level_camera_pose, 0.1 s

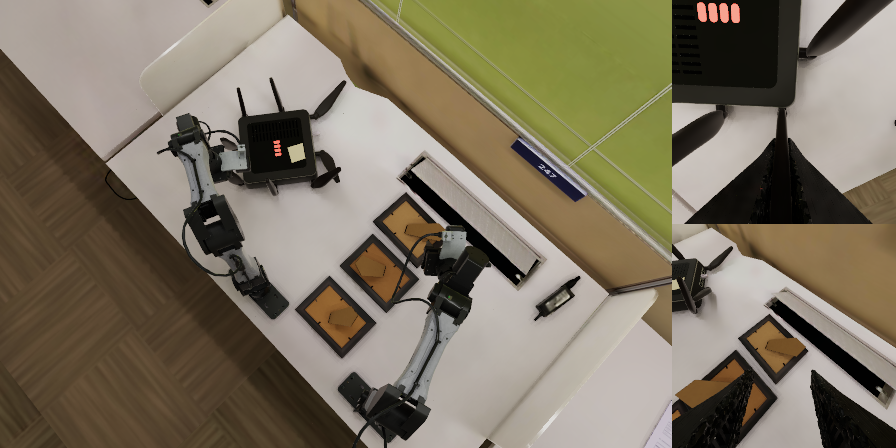R 269 1173 254, 1 70 71, 100 3 -4, 61. L -309 1274 489, 24 97 7, 15 3 -99, 14. Camera 1384, 0 97 26, 100 0 0
R567793314501570571600503496061 L423818372524597507515503401014

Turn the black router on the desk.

R567793314501570571600503496060 L425819370522597508519503402000
